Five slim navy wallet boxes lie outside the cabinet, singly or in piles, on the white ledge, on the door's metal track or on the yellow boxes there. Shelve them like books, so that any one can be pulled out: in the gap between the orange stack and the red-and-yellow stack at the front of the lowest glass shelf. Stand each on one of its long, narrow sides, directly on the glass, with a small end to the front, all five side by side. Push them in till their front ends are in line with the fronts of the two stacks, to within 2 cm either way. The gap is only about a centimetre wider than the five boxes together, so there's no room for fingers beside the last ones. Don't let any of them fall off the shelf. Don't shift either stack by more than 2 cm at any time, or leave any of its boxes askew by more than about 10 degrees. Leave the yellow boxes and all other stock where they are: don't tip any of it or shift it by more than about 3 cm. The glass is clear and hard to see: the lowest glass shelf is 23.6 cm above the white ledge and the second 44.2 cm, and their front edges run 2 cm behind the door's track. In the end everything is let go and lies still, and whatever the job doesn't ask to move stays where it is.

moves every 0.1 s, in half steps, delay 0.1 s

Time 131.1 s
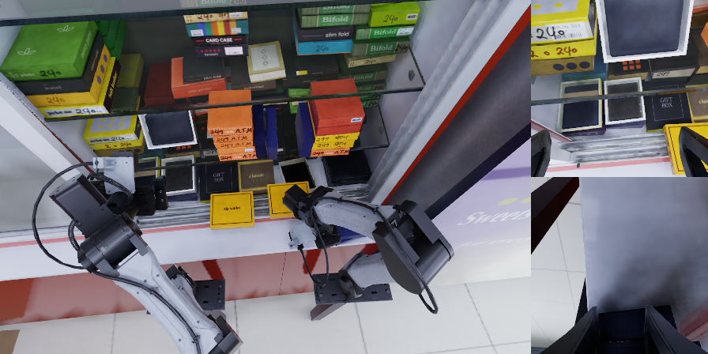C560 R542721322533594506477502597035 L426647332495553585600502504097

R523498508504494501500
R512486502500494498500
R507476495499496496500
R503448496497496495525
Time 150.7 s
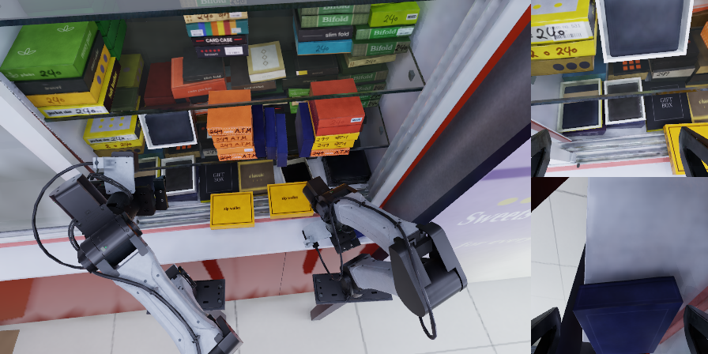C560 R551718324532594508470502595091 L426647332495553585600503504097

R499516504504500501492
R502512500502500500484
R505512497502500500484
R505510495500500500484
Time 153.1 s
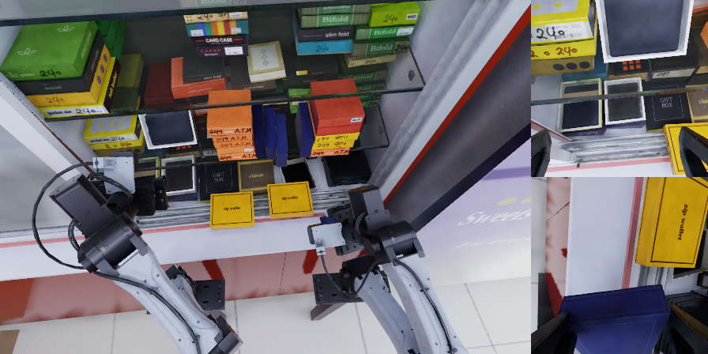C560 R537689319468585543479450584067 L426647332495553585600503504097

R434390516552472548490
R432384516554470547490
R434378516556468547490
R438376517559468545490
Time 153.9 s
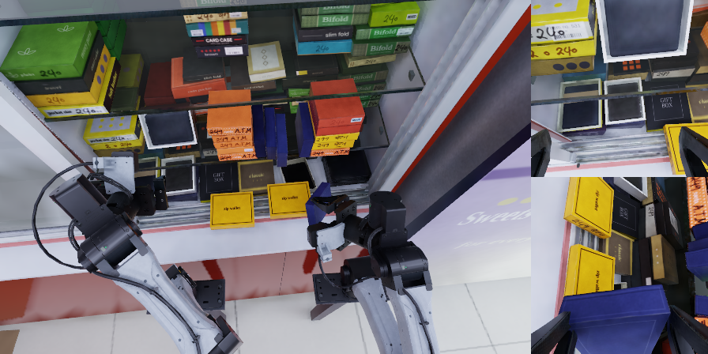C560 R525670321435550557490419558067 L426647332495553585600503504097

R455378502565460532490
R460380495568456529490
R463384489571454523490
R470392484572452519490
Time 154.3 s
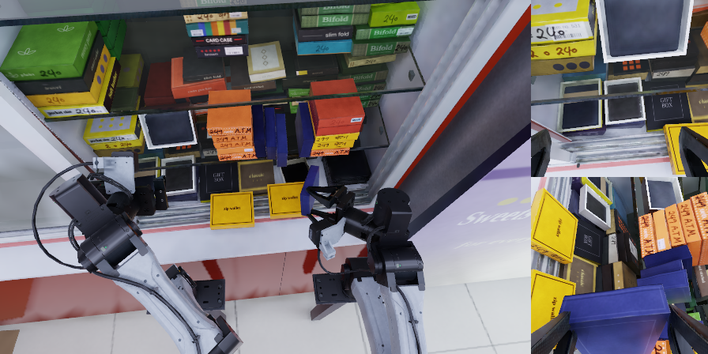C560 R520660323422527556497409541067 L426647332495553585600503504097

R473404481571450513490
R481426484557452509490
R488446486546456504490
R494462487538460501490
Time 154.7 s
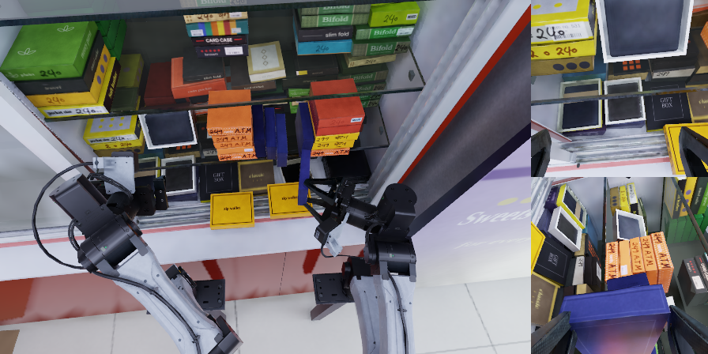C560 R517651325410506544501401516067 L426647332495553585600503504097

R495468483533468500490
R494470479529476499490
R494470479525484498490
R495474481519490497490
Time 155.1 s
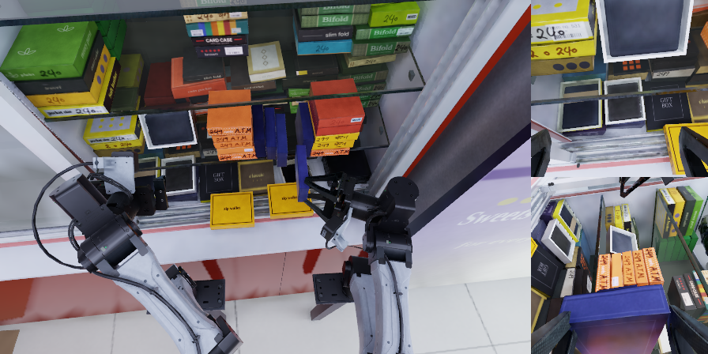C560 R517649325406501534501400508067 L426647332495553585600503504097

R497476485517492497490
R498480487514494499490
R498480489514496499490
R499484494511498498490
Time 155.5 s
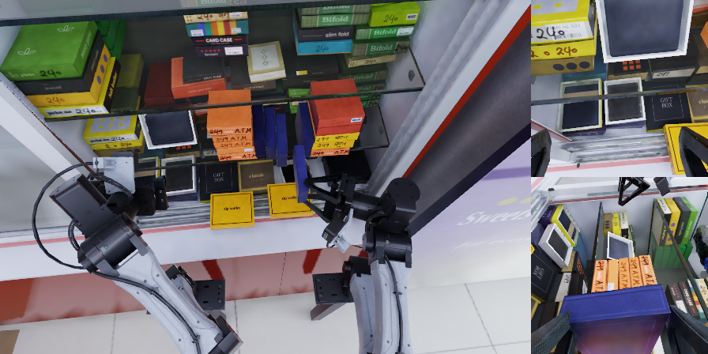C560 R517648323405500530501400504067 L426647332495553585600503504097

R499490496
R500494500
hold
hold
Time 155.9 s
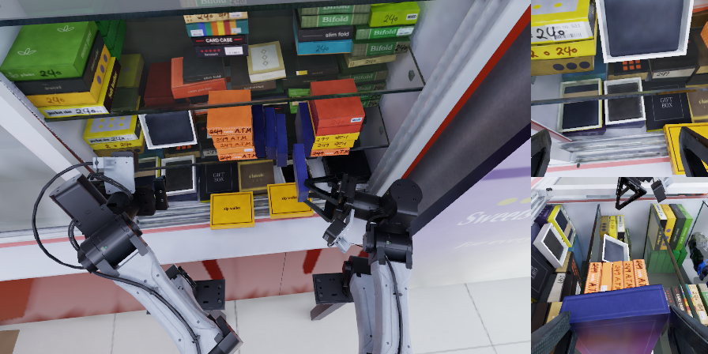C560 R516646323404500529500400500067 L426647332495553585600503504097

hold
hold
hold
R498500510
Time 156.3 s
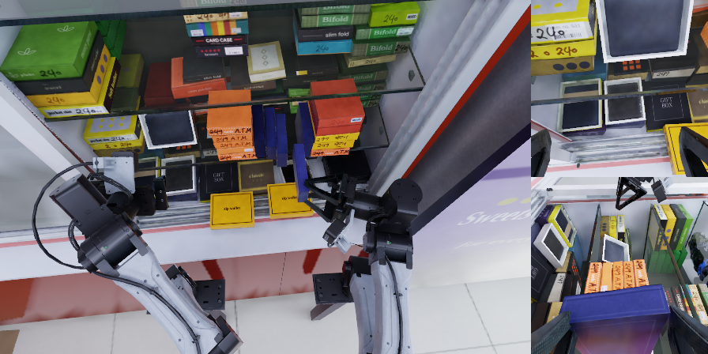C560 R516646322404500529500400500067 L426647332495553585600503504097

R493500515500504500490
R490498521
R487494524506504499490
R491492539508504499490
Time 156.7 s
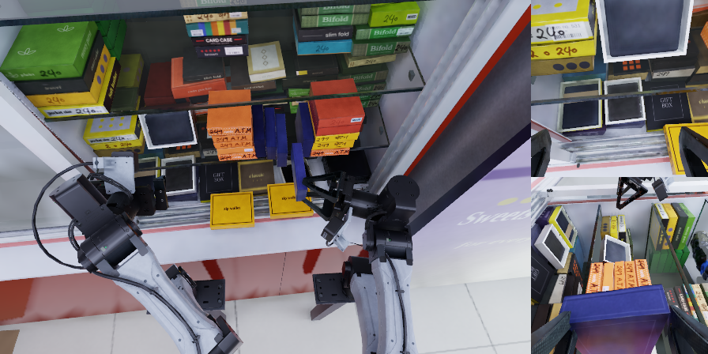C560 R515647324404500529500400502067 L426647332495553585600503504097

R495490552512504500490
R497492571514504501490
R497492581514504501490
R494494586514504501490
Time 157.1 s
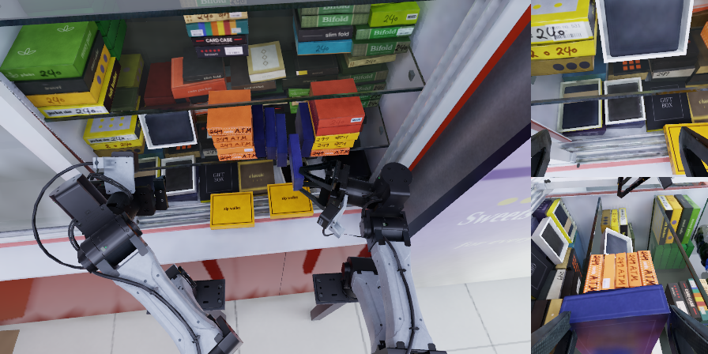C560 R514648333404501529500400503067 L426647332495553585600503504097

R494492586514504501490
R496484556516504499490
R495490548514502501490
R494496542514500501490
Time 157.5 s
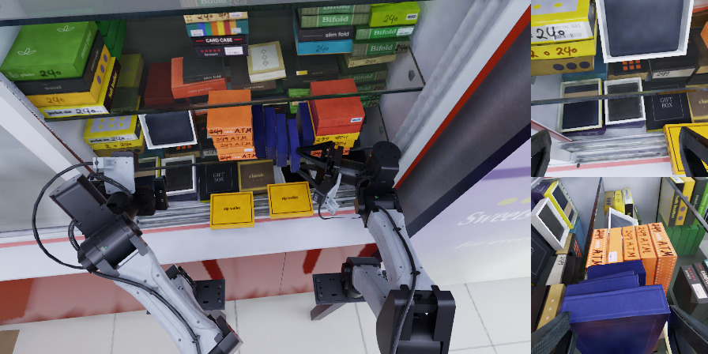C560 R514651346405502530500400505067 L426647332495553585600503504097

R493510535510500500490
R496516524506500501490
R495508503508500499490
R494512497
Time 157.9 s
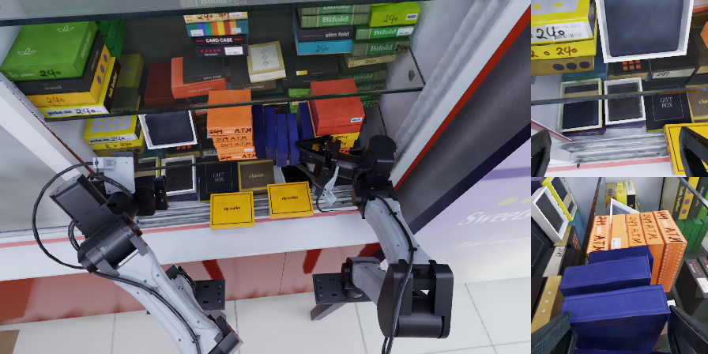C560 R514653352405501530500400504067 L426647332495553585600503504097

R495512495
R495512495
R497510495502500500532
R497510495502500500532
